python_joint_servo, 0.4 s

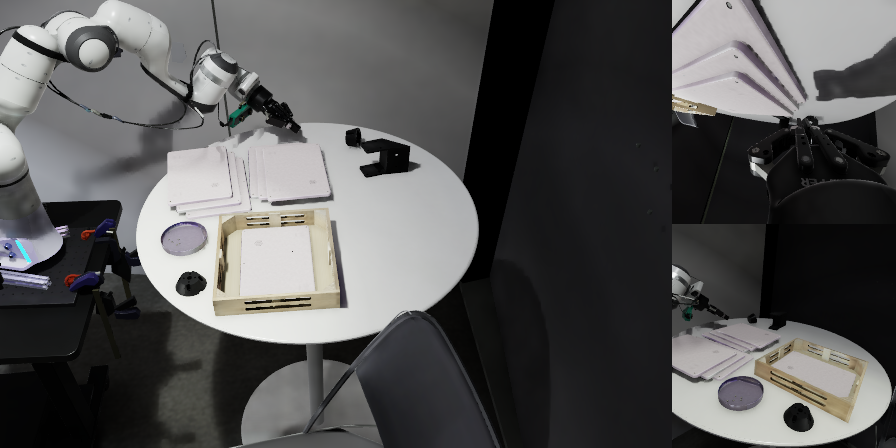R joints 38 40 -1 -90 -78 133 108, 706 367 61, 78 -33 -54, 29 94 -15, 7. Camera 828 -1202 1006, 0 76 -65, 100 0 0
arm.servo_j([0.672, 0.706, -0.022, -1.563, -1.368, 2.317, 1.880])
arm.gripper.move(0.007)

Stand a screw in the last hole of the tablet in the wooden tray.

arm.servo_j([0.671, 0.712, -0.022, -1.556, -1.368, 2.318, 1.880])
arm.gripper.move(0.008)
